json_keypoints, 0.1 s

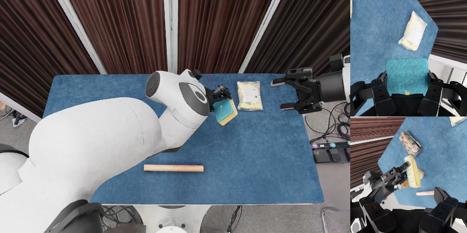R 520 -294 329, 13 74 -66, -43 -56 -71, 85. L 553 -152 194, 22 -68 -70, 36 -61 71, 58. Camera 199 -8 883, 39 3 -92, 6 -100 -1
{"right": {"points": [503.9, -382.9, 408.4, 542.7, -265.2, 366.2, 497.3, -323.4, 291.9]}, "left": {"points": [527.0, -70.1, 277.4, 567.4, -175.7, 221.2, 539.6, -127.9, 165.9]}}

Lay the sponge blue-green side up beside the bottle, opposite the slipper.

{"right": {"points": [520.3, -387.0, 413.6, 558.7, -272.6, 362.8, 514.9, -336.8, 292.8]}, "left": {"points": [527.0, -97.2, 254.4, 560.9, -174.8, 167.2, 550.2, -145.2, 145.2]}}
